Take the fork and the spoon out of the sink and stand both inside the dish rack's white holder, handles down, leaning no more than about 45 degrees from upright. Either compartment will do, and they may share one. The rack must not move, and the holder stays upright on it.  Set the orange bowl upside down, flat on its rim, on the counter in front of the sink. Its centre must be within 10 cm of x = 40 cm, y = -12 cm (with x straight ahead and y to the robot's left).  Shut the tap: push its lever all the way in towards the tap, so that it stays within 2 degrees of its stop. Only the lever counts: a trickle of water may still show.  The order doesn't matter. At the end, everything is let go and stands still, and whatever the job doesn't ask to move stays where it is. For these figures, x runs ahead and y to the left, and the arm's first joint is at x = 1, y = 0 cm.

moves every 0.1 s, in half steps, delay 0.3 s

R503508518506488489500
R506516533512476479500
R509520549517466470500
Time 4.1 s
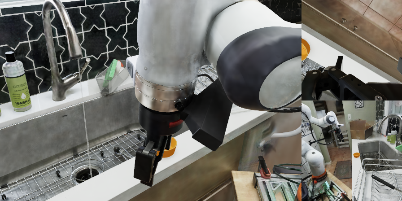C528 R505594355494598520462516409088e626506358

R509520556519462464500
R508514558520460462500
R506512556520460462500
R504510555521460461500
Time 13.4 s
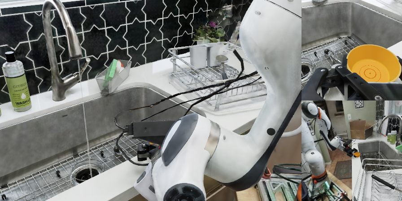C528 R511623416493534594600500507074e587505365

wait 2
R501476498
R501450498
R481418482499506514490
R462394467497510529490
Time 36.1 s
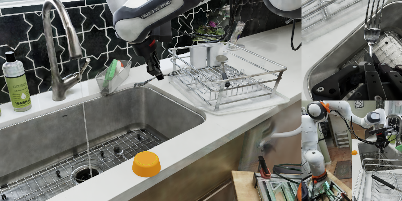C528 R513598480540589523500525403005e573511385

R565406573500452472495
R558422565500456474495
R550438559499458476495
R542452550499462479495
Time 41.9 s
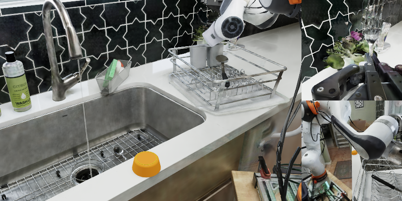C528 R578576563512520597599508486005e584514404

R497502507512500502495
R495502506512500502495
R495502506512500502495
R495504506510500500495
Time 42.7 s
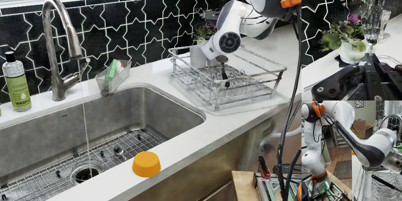C528 R579587562513522597599507485005e581516407

R495488509510500503495
R495484509512500502495
R495484509512500502495
R492484509510500500495
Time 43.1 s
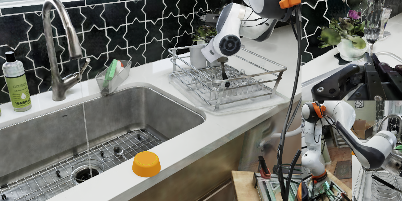C528 R579590562513522597599507485005e581516407

R492488507507498501495
R493492505
R496496502
R499498502
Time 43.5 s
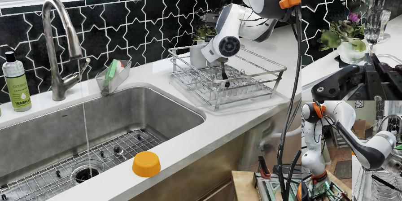C528 R579588562513519597599508485005e581516407

hold
hold
R498500499500500500527
R498500499500500500527
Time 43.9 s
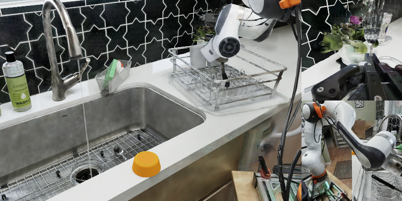C528 R578588563512518598599509486005e581516407

R498500499500500500526
R500500497500500500517
R495486471500500500508
R493472445
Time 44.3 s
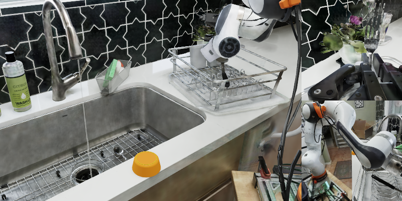C528 R578588563512517598599508486020e581516407

R490460420498510506500
R495450401494518513500
R500452402493522515500
R502456396491524518500
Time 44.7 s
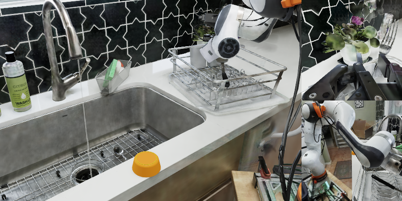C528 R576587561512517598599509486032e582515405

R501462393489528520500
R498466391488528521500
R491470387486528520500
R485472385485528521500
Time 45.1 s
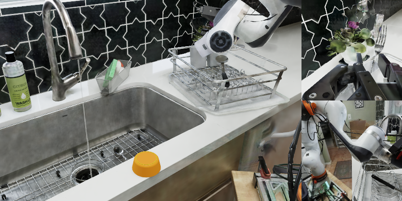C528 R574580550521518596596517476032e589509396

R482476388485528521500
R477480389484528523500
R474484389486528524500
R472488395486526524500
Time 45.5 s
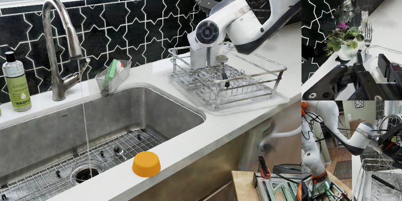C528 R571575537533524591588527461032e598505387

R466494398486526524500
R464500401484526526500
R463504409484524526500
R456510411484524526500
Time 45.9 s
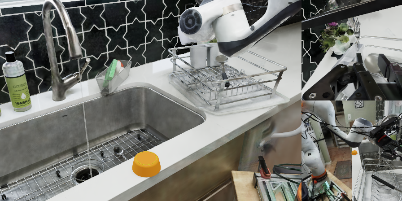C528 R566572523543532585577536448032e604504381

R454514414486526530500
R452514420487526528500
R445516425488526531500
R438520430489526532500
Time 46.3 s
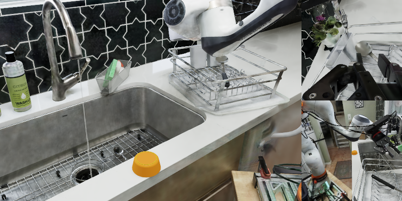C528 R560573509549541577565541436032e606503379

R439522438490526531500
R436530443490526531500
R432538445490528531500
R431540449492526529500
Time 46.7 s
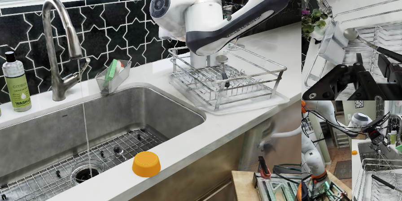C528 R553577497552551568550546427032e604503378

R427544454492528529500
R424548454490528531500
R426546458489528530500
R423550461492528529500
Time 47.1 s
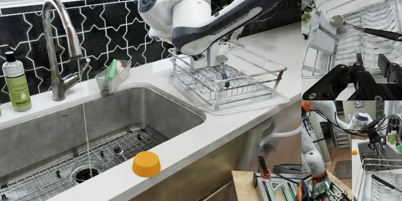C528 R545582488552561560534550420032e601503378

R421554464492528529500
R421556467492526529500
R417562472490526531500
R412566475491526534500
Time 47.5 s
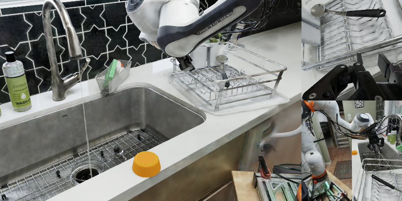C528 R537590480551570551516550415032e595504379

R411568480492526535500
R410570484494526533500
R409572486494526533500
R408574487494526533495
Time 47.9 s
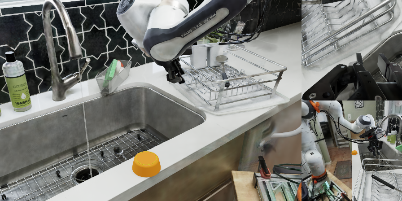C528 R529600474548577541498548412032e588505381

R408576490494526533500
R410578494492528532500
R410578497492528532500
R427554505494520526500
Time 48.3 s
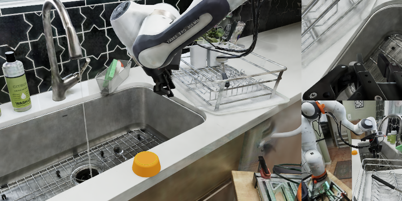C528 R520611469543584533480544413029e581507383

R427556511494520526500
R424560511493522528500
R420570510493526531500
R430556513496520525500
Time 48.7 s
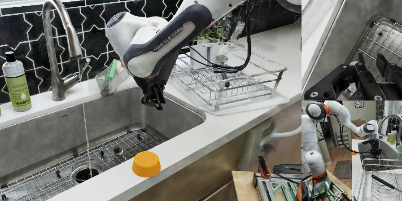C528 R512622466538589525464539415027e574510385

R428560516496520525500
R423566515494524526500
R418574516493526528500
R430560520494522523500
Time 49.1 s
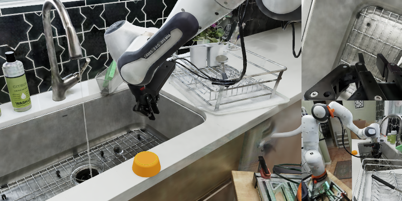C528 R506631465532593518452533419027e568514387

R429564525494522523500
R425566527493524525500
R419574527491528527500
R429560527495522522500
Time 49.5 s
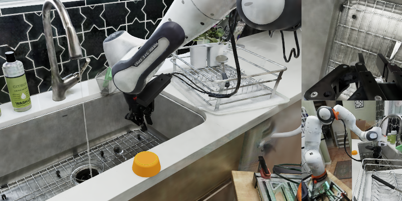C528 R500642463527596511441525424027e562518390

R429564530495522522500
R424568531494524523500
R421572531491526524500
R431562534494522521500
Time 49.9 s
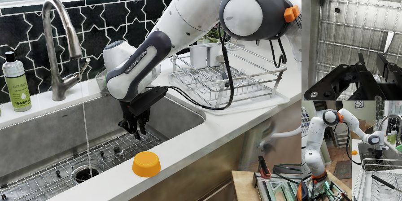C528 R493652463521598504431518430027e556524394

R437558537495520519500
R440550536496518517500
R444542534496516517500
R448534533497514516500
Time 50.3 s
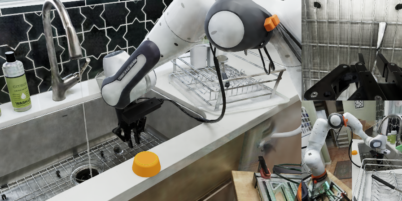C528 R488662464516599497423511438028e551530398

R451528532497512516500
R455522530499510514500
R458518530499508514500
R461516530500508513500
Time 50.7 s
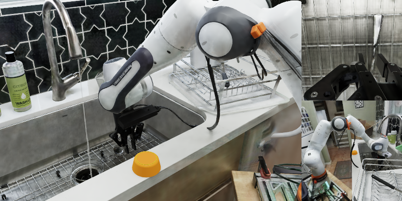C528 R484669464513599493418507443028e548536402

R462516528500508513500
R462516528500510513500
R465512528500508513500
R467506528501506514500
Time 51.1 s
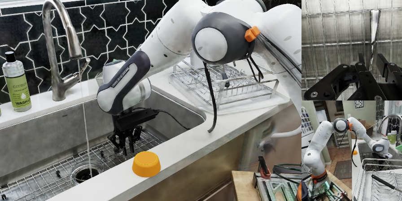C528 R482672465512599491417505445028e546539404

R470502527503504513500
R471498526503504513500
R473498524503504513500
R473498524503504513500
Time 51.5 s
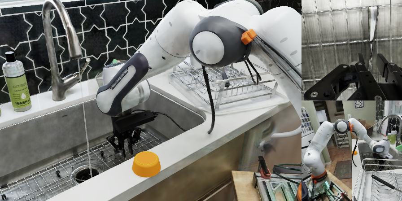C528 R481674465511599490416504447028e546540405

R478500521502502510500
R486500514
R492502507
R496502502
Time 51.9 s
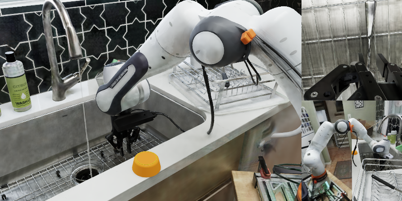C528 R479674467507599491414502448028e546541405

hold
hold
hold
hold
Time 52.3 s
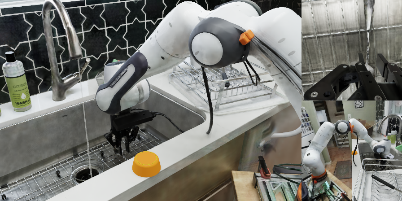C528 R477674469505600492414500449028e546542406

R501508498
R501518498
R501524498
R501524498498498499500
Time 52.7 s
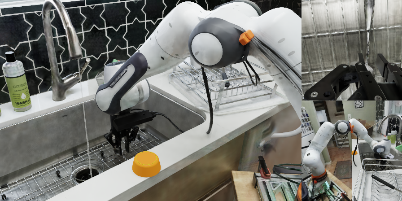C528 R477674469505600491415500448028e545542406

R501524498
R499520502
R499520502
R499518502
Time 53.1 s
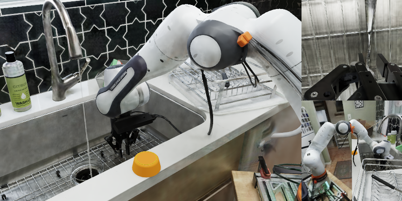C528 R478677468506599491415500447028e545543406

R499514502
R499508502
hold
hold
